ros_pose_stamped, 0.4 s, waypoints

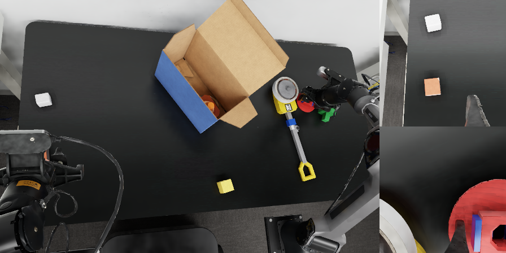R 422 -500 19, 21 -10 -97, -45 -89 -1, 60. L 259 317 269, 57 -3 -82, -6 -100 0, 38. Camera 163 197 850, 22 -27 -94, -12 -96 25
right_pose: {position: {x: 0.4219, y: -0.5004, z: 0.0186}, orientation: {x: 0.967, y: -0.228, z: 0.113, w: 0.023}}
right_gripper: {position: 0.0596}
left_pose: {position: {x: 0.2588, y: 0.3171, z: 0.2690}, orientation: {x: 0.955, y: -0.028, z: 0.296, w: 0.009}}
left_gripper: {position: 0.0377}

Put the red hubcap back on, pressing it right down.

right_pose: {position: {x: 0.4217, y: -0.5007, z: 0.0186}, orientation: {x: 0.967, y: -0.228, z: 0.113, w: 0.023}}
right_gripper: {position: 0.0000}
left_pose: {position: {x: 0.2587, y: 0.3171, z: 0.2689}, orientation: {x: 0.955, y: -0.028, z: 0.296, w: 0.009}}
left_gripper: {position: 0.0381}
